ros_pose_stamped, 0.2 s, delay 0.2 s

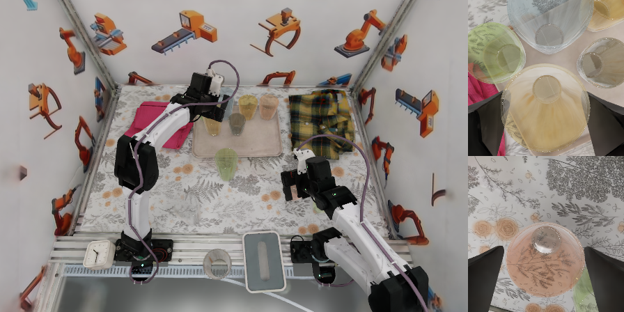R 214 -234 86, 61 21 -76, 32 -95 0, 95. L 506 81 138, 65 -28 -70, -40 -91 -1, 83. Camera -137 -6 946, 48 0 -88, 1 -100 0
right_pose: {position: {x: 0.2143, y: -0.2342, z: 0.0856}, orientation: {x: -0.927, y: -0.151, z: -0.340, w: 0.056}}
right_gripper: {position: 0.0949}
left_pose: {position: {x: 0.5056, y: 0.0815, z: 0.1376}, orientation: {x: 0.902, y: -0.192, z: 0.379, w: 0.077}}
left_gripper: {position: 0.0826}

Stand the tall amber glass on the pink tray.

right_pose: {position: {x: 0.2136, y: -0.2353, z: 0.0824}, orientation: {x: -0.930, y: -0.148, z: -0.333, w: 0.053}}
right_gripper: {position: 0.0951}
left_pose: {position: {x: 0.5049, y: 0.0806, z: 0.1283}, orientation: {x: 0.900, y: -0.195, z: 0.381, w: 0.080}}
left_gripper: {position: 0.0416}
